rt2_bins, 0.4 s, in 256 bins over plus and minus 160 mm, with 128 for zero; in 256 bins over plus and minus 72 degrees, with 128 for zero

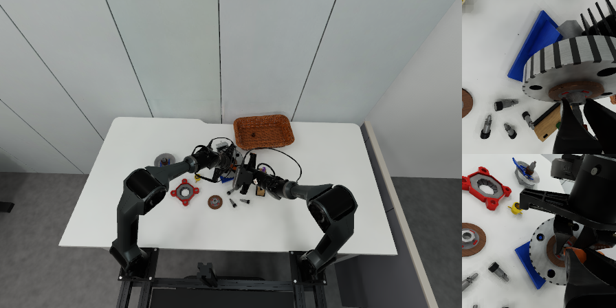R 345 -41 152, 58 65 -50, 77 -22 60, 15. L 383 -17 115, 35 -36 -86, 73 -47 49, 22. Camera -117 -13 1014, 52 -1 -85, 2 -100 2

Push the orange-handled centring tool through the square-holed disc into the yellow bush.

0 133 129 123 128 128 128 255 128 128 128 128 128 128 255
